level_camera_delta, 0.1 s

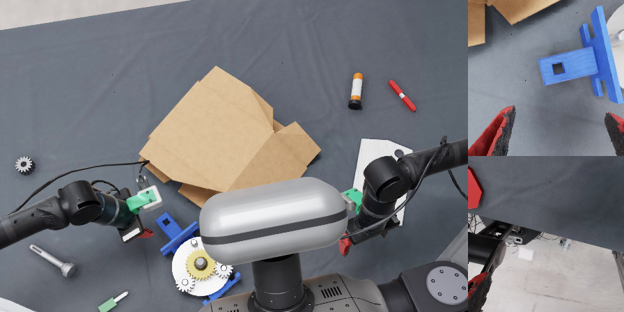R 278 1131 246, 2 96 -29, 90 11 41, 98. L -203 1177 310, 38 92 11, 41 -6 -91, 66. Camera 1287, 0 93 37, 100 0 0

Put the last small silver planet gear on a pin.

L430498534499481503499
